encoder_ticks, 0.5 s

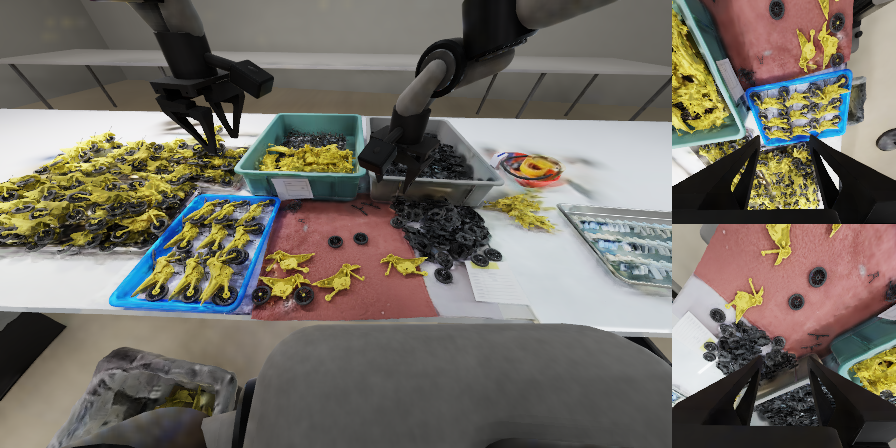R joints -136 27 -119 -89 42 -23 -63, 409 -58 161, 0 1 -100, 65 76 1, 55. L joints -105 74 -74 -105 14 10 -95, 416 255 243, 0 0 -100, -97 25 0, 59. Torso joints 440. Base. Camera 64 62 394, 70 -1 -72, -1 -100 1
496,2352,691,1031,2529,1789,1334,55,858,2885,1205,851,2213,2158,967,59,440,0,0,2048

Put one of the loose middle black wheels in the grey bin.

559,2307,729,953,2515,1949,1421,56,858,2885,1205,851,2213,2158,967,60,440,0,0,2048
